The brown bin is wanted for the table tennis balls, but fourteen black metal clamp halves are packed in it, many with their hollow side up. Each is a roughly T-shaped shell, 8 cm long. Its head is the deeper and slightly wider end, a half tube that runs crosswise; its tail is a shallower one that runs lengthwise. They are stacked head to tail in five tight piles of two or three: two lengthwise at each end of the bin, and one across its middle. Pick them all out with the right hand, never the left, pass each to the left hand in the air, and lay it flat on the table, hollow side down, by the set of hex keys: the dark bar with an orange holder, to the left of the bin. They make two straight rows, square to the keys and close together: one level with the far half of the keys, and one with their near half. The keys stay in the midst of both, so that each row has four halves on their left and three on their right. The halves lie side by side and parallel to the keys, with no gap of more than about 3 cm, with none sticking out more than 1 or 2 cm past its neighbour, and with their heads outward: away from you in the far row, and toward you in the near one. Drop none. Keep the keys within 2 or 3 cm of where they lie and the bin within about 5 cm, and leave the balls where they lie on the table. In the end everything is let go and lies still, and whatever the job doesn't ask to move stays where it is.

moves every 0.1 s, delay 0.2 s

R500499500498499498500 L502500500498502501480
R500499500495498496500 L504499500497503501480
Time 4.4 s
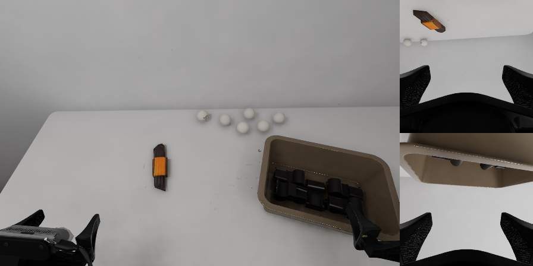C549 R580601292499534594400502499100 L435602289504539592400496507100

R499497502489496491500 L511498501493507502490
R499495503484493486500 L517495501490511502500
R498494506479489482500 L527492503486517504500
R498494509476486478500 L533491504484521504500
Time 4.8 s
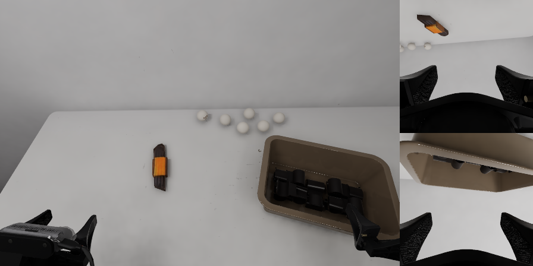C549 R580600292499541591400506496100 L437602289508544590401494511080

R499497513475482478500 L539490508484524504500
R499500516474480479500 L541490510484526503500
R498504519474477482500 L545491514485528501500
R496506521474476485500 L549490516487531499500
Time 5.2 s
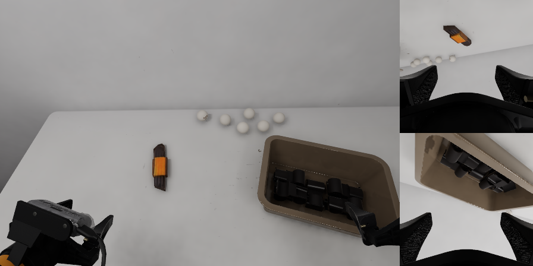C549 R580598296498564577406525477100 L447600290524559577407492535080

R497510523474475487500 L553490521489532496500
R498514524474475489500 L554492523491530495500
R499519524475473492500 L557497527493530494500
R499523524475472494500 L559500529494530492500
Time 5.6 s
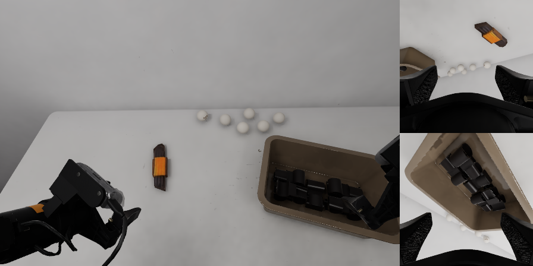C549 R579600303494585553421528446100 L462597296545570555423499564080

R498529524475470497500 L559504530496528490500
R498532523476470500500 L558507530498526489500
R498533519479472502500 L551508526500521489500
R498532515481475504500 L544509522501517490500
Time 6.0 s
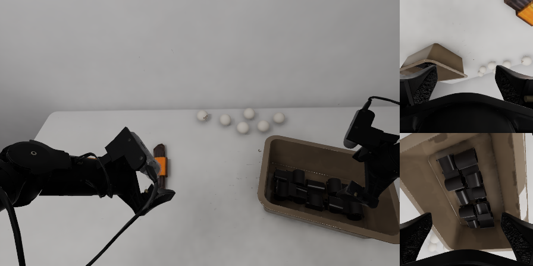C549 R579609313488597522444512418100 L480599307564570533447509584080

R499525509486481504500 L532506515501512492500
R499518505489487504500 L523504509500509494500
R499509501494493503500 L514500503500505495500
R499503499497496502500 L509498500499503496500
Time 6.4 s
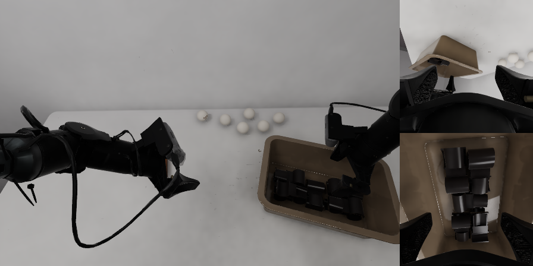C549 R578620319482598500467494406100 L492603315573565521463512592080

R499500498 L507497499499502497500
R499500498 L506497498499502497500
R499500498 L506497498499502498500
R499500497 L506497498499502498500
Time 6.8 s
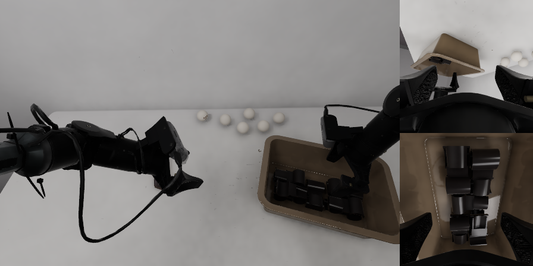C549 R578621319481598497471491405100 L493604315575563520465512593080

R500500498 L505498498
L503499499
hold
hold
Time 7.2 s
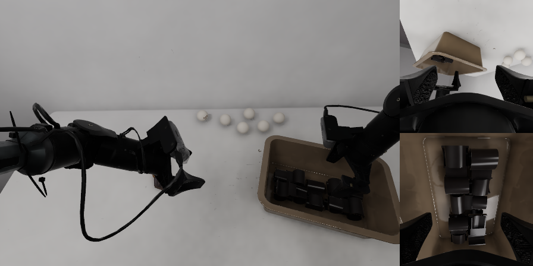C549 R578621319481598496472490405100 L495603315576562518467513593080

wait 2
R498506499
R496513499
R492529497499500500500
R489542496
R489543496
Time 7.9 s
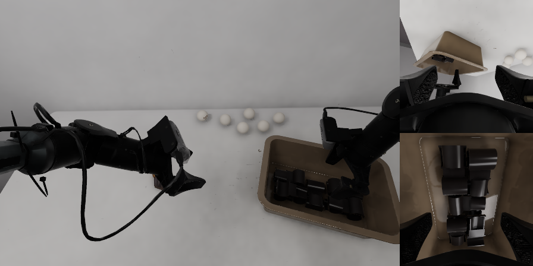C549 R578622318480598494472489405100 L495603315576562518467513593080

R491537498
R494526500
R496519499
R497511499
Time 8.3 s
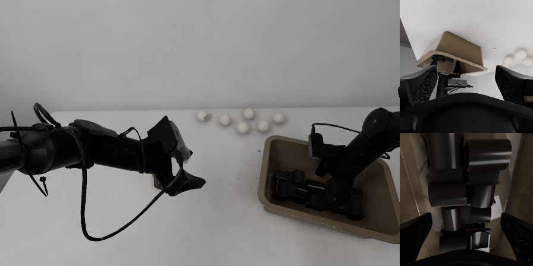C549 R575636317480598493471488405100 L495603315576562518467513593080

R498506499
R498503499
R498503499
R499503499
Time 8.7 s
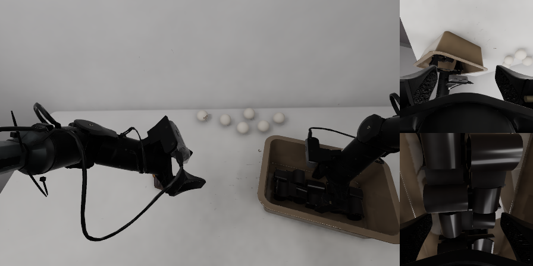C549 R575639317480598494471488405100 L495603315576562518467513593080

R499502499
R499502499
hold
hold
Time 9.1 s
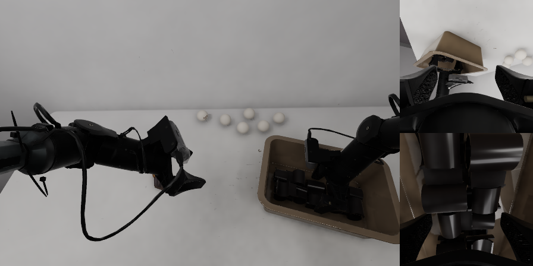C549 R574640317480598494471488405100 L495603315576562518467513593080

hold
hold
hold
R500500499500500500470
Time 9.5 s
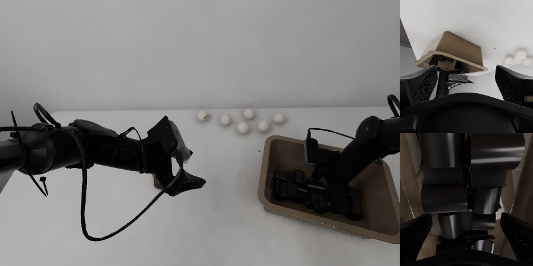C549 R574640317480598495471489405100 L495603315576562518467513593080

R500500499500500500470
R500500500500500500484
R500499500500500500491
R500499501500500500491
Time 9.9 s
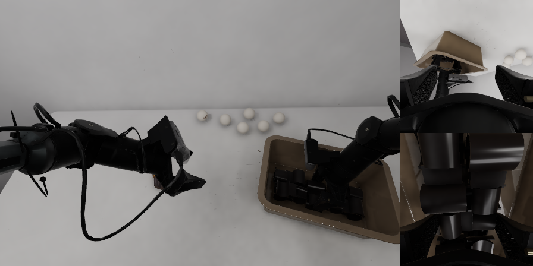C549 R574640317480598495471489405080 L495603315576562518467513593080

R500499500500500500491
R501495501
R502490501
R505474502
R508459504
R504442509500504500490
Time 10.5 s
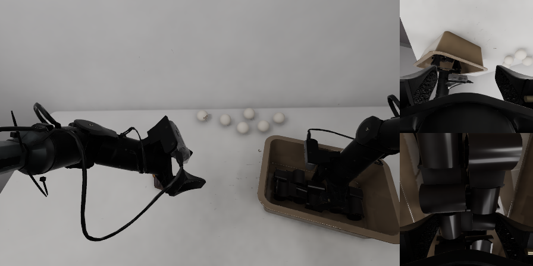C549 R574639317480598494472488405080 L495603315576562518467513593080

R500433512499508499490
R476447515497518500490
R454465518495526500490
R434481516493531501490
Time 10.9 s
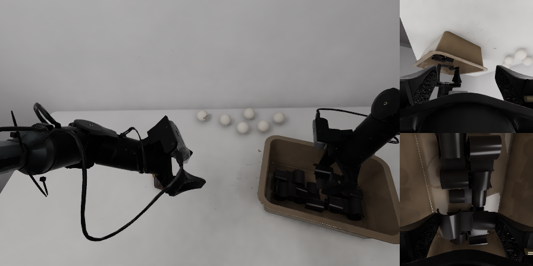C549 R574622321479598495467488406080 L495603315576562518467513593080

R426488514493533502490
R423491507492534504490
R421491503491534504490
R421490497491534504490
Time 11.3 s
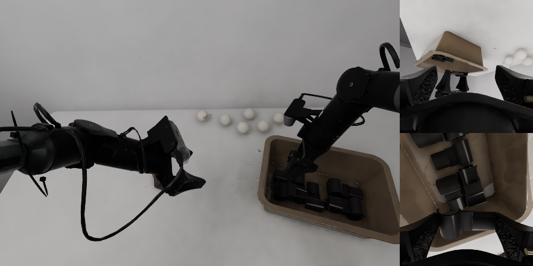C549 R553616325477597496441483421080 L495603315576562518467513593080

R421490493491533504490
R428491488491530504490 L501501501500499499500
R434491486491527504490 L501502501
R452492490494520504490 L508507503
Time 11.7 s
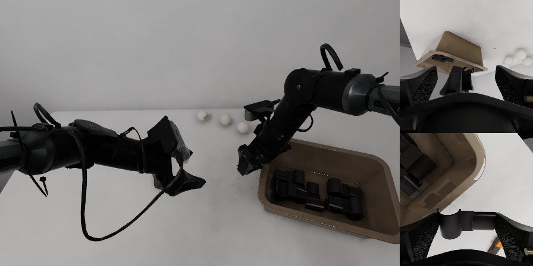C549 R529614324473596494420474445080 L495603315576562518467513593080

R466493494496515503490 L515512504
R482494500499509502490 L519517505
R491495504500506502490 L520518507
R496495506501503502490 L515514506
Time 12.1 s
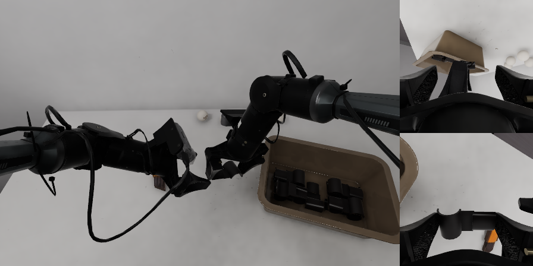C549 R511613318470595491410468469080 L498606315577561517467515593080

R497495506502502502490 L511510505
R497495506 L505505504
R498495506 L502502503
R498496505 L500501503
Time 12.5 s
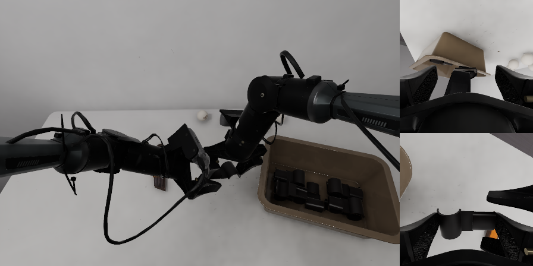C549 R510613317469595491410468471080 L503610316577561518467515593080

R499497503 L499501502
R499498502
R500498501
hold
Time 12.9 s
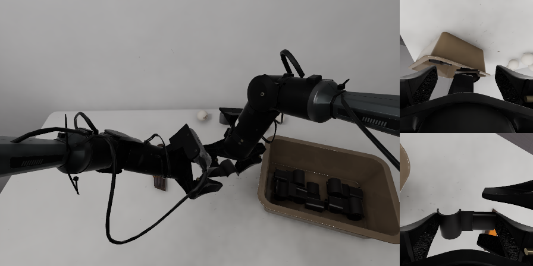C549 R509612319468594492410467471080 L504611317577561518466515593080

hold
hold
hold
L500500500499499500460
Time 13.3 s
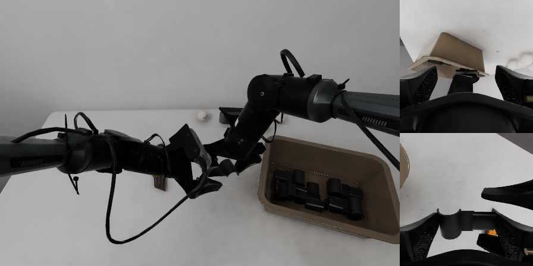C549 R509612319468594493410467471080 L504611317577562519466514593080

L500500500499499500460
L500500500500500500460
L500500499500500500479
L500500500499499500487
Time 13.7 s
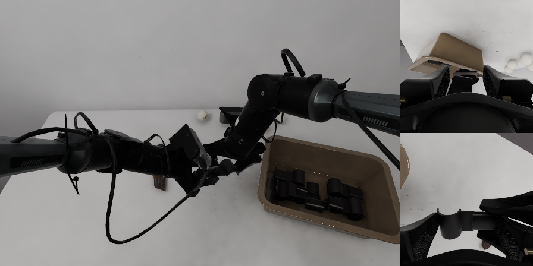C549 R509612319467594493410467472080 L504611317576562519466513593042

L500499499497498499489
L500499499497498499489
L500500499497498499489
R500500500501498499514 L500500499497498499490
R500500500501498499514 L500500499497498499490
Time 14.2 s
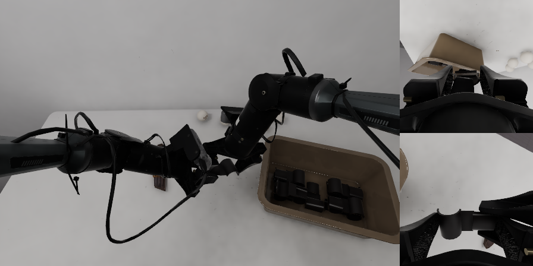C549 R509612319467594493409466475080 L504611317576562519467511594037

R499500499500499500509
R497500497
R497500496 L500498501504503501490
R497500496 L500498500504503501490
